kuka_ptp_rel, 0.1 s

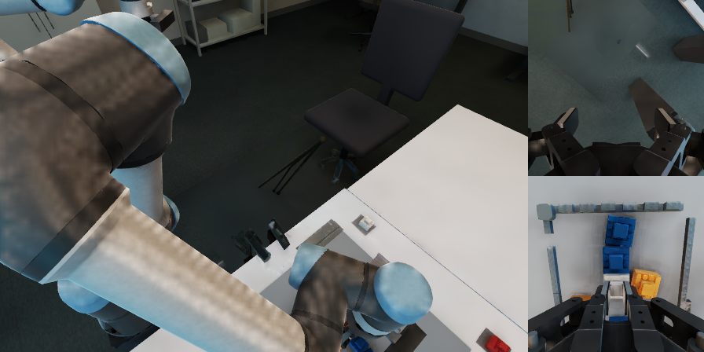R joints -235 -71 115 -134 -90 32, 410 -596 45, 0 0 -100, -100 -6 0, 15. L joints -204 -116 114 -87 -90 19, 327 250 307, -2 1 -100, -68 -73 1, 85. Camera 185 -579 712, 35 54 -77, 84 -55 0

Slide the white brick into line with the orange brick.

R: PTP_REL {A1 0.50, A2 0.36, A3 -0.53, A4 0.06, A5 -0.09, A6 0.54}
R: GRIP(4.7)
